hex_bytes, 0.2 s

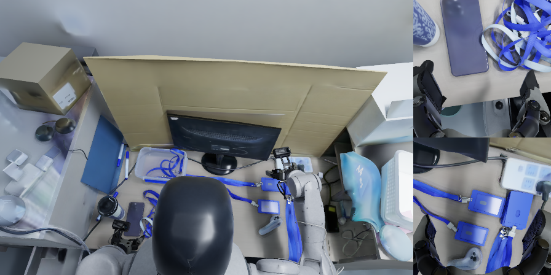R 344 1126 439, -11 81 57, 98 -1 19, 121. L -326 1251 175, 14 74 66, 98 -1 -19, 102. Camera 1338, 1 88 47, 100 -1 0

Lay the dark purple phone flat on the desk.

8008008008008008000007A16EF7BF8767887342A0
